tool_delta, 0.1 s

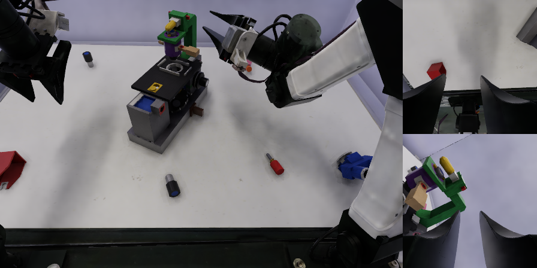R 28 234 525, -90 -27 34, 36 -90 23, 32. L -315 323 376, 0 96 26, 100 3 -9, 58. Camera 483, 2 76 65, 100 -3 0

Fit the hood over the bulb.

R500500500500500500501 L467469512501487494501
